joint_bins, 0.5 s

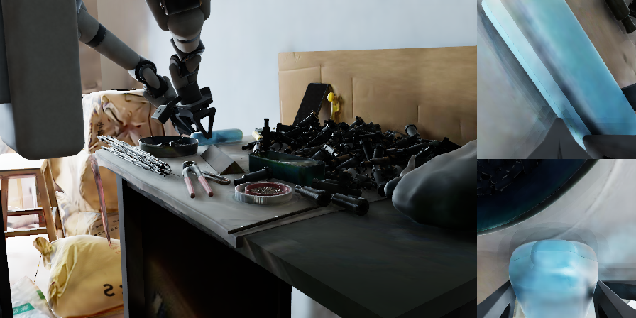R joints -28 -38 -55 -36 -101 -25 -68, 436 275 32, 33 -1 -94, -1 100 -1, 51. L joints -27 55 -38 -63 51 19 -64, 455 315 19, 27 -77 -58, -55 -62 57, 0. Camera -178 -750 210, 57 80 -20, 82 -58 0

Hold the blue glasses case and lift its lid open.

128 128 128 128 128 128 128 126 128 128 127 125 129 130 131 0
